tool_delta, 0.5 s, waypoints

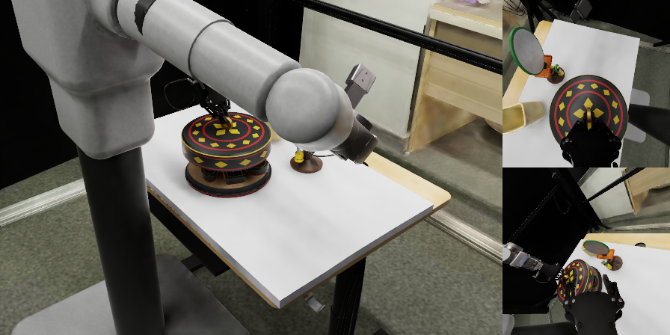R 121 562 1051, -18 37 91, 75 65 -11, 62. L -64 624 1162, 43 85 -30, -57 -1 -82, 8. Camera 783, 0 55 83, 100 0 0

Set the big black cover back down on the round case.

R500500500500500500501 L495499512495501510492
